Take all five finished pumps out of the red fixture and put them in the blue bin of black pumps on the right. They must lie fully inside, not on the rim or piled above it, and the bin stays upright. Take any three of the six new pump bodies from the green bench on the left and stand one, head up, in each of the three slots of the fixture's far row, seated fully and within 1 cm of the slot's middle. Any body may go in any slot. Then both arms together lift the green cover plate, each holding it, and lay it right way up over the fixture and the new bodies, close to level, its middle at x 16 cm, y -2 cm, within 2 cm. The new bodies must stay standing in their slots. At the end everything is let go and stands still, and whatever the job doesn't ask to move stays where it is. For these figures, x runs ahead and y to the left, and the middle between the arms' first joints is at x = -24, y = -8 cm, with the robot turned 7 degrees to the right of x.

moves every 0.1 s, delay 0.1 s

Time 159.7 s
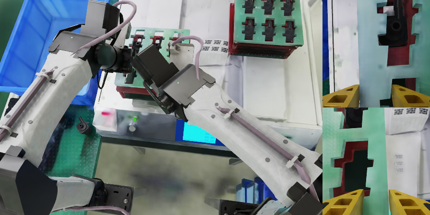C570 R502642315513582556599496484025 L462644333509590543599498484032

R498496500506500502490 L495496498505500501490
R498493500506500502490 L495493498506500501490
R499491500507500501490 L495492498506500501490
R499490500508500501490 L496491498507500501490
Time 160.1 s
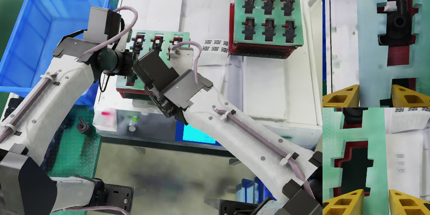C570 R502645315513581557599496484025 L462648333509589545599498484032

R499491500507500501490 L496492499507500501490
R499492500506500501490 L495493499505500501490
R499493500505500501490 L496495499504500501490
R499496500504500500490 L496497499503500501490
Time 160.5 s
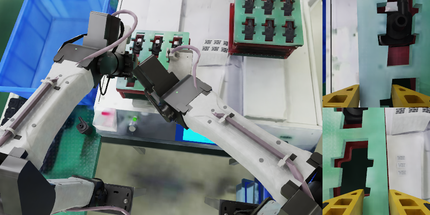C570 R501647315513579560599496484025 L462648333509588547599498484032

R499498499503500500490 L496499498
R499499498 L496501497
R499498498 L496500497
R499498498 L496500496
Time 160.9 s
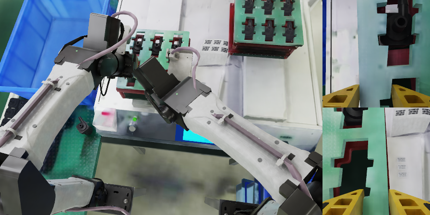C570 R501647316513578561599496484025 L462649334510587549599498484032

R499497497 L495500496
R499497497 L495500496
R499497497 L496499496
R499497497 L496499496
R499498497 L496500496
R499497498 L496500496
R499497498 L496500496
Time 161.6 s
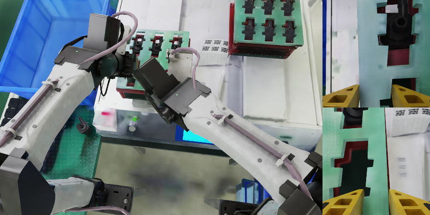C570 R501647316513578561599496484025 L462649334510586549599498484032

R499497498 L496500496
R499497498 L496500496
R499497498 L497500496
R499497499 L497500497
R500497500 L498500498
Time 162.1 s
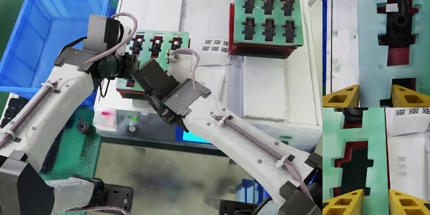C570 R501647316513578562599496484025 L462649333510586550599498484032

R500497500 L498499498
R500497500 L498499498
R500497500 L499499498
R500497500 L499499498
R500497500 L498499498
R500497500 L498499498
R500497500 L498499499
R500497500 L499499499
R500497500
R500497500
R500497500 L499499499
R500497500501500500514 L498499499499500501514
R500497500501500500508 L499499499499500501508
R500497501501500500506 L499499499500500501506
hold
